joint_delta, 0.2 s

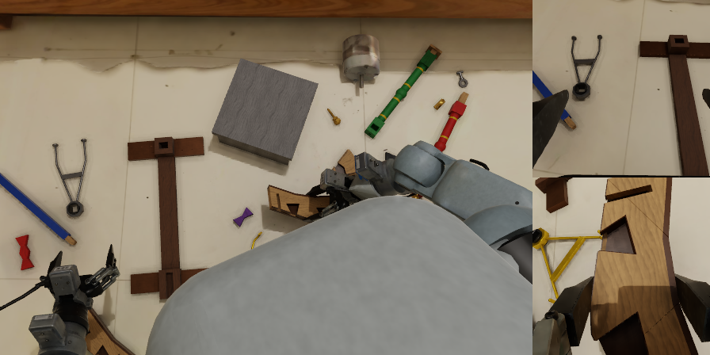R joints -86 44 9 94 16 -12 -43, 209 -144 101, 13 70 -70, 83 -46 -31, 63. L joints 118 -60 -47 -115 -24 8 16, 302 323 237, 78 -23 -58, -28 -96 0, 101. Camera 93 13 1203, 20 -9 -98, -41 -91 0

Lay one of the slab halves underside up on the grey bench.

R539520509455566494433459
